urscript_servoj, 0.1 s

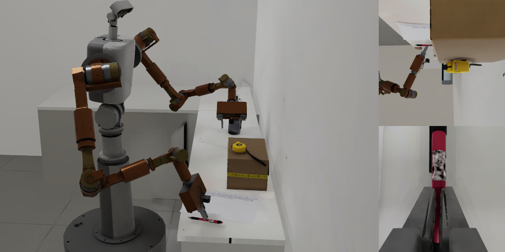R joints 104 -59 -98 -105 27 82 39, 504 -470 34, 42 -7 -90, -16 -99 0, 2. L joints 47 86 -78 -80 -73 77 -123, 602 131 194, 0 -87 -50, 100 0 1, 84. Base. Head -10 50. Camera 576 -1908 934, -9 94 -34, 100 9 0
servoj([1.8160, -1.0283, -1.7034, -1.8304, 0.4766, 1.4251, 0.6887]) # right
rq_move(249) # right
servoj([0.8163, 1.5043, -1.3683, -1.3985, -1.2670, 1.3361, -2.1514]) # left
rq_move(1) # left
set_base([0.000, 0.000, 0.0000])
set_head([-0.1740, 0.8718])

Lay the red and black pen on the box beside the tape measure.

servoj([1.8150, -1.0299, -1.7053, -1.8264, 0.4746, 1.4201, 0.6887]) # right
rq_move(255) # right
set_base([0.000, 0.000, 0.0004])
set_head([-0.1732, 0.8697])
